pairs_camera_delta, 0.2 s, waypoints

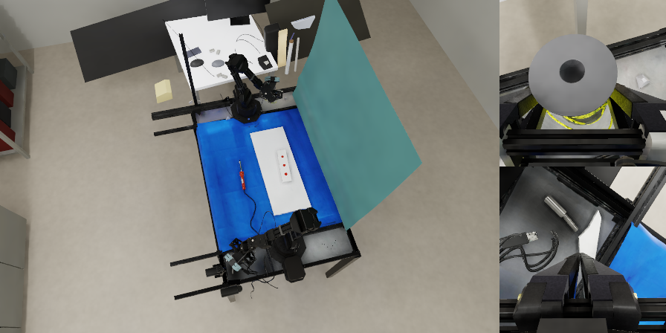R -63 476 1769, -36 52 78, -70 -70 15, 0. L 141 -493 2231, 6 -36 93, 100 6 -4, 55. Camera 1864, 0 -45 -89

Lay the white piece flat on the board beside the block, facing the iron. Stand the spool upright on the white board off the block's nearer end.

R: position x=-2 y=-5 z=-4 rotation rx=-0.4 ry=+0.4 rz=+0.2 | L: position x=+4 y=+2 z=-7 rotation rx=-0.3 ry=+0.6 rz=+0.5 grip=-41
